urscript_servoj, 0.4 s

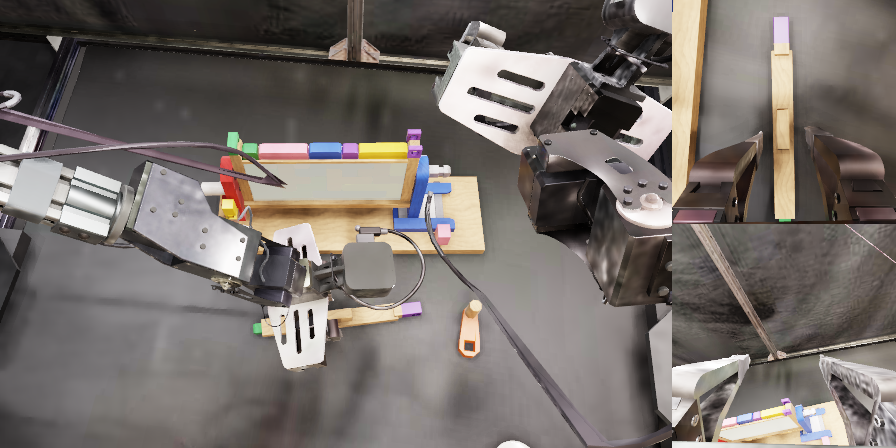R joints 10 -9 15 -67 88 115, 151 -136 353, 90 14 -41, 1 -95 -30, 63. L joints 1 23 17 8 30 -19, 28 -7 28, 8 -33 -94, -98 -21 -1, 35. Camera -168 -42 699, 42 5 -90, 11 -99 -1
servoj([0.1735, -0.1619, 0.2665, -1.1631, 1.5424, 2.0051]) # right
rq_move(30) # right
servoj([0.0205, 0.3966, 0.2951, 0.1343, 0.5286, -0.3364]) # left
rq_move(131) # left

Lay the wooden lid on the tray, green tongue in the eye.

rq_move(28) # right
servoj([0.0243, 0.4146, 0.2788, 0.1362, 0.5256, -0.3482]) # left
rq_move(134) # left
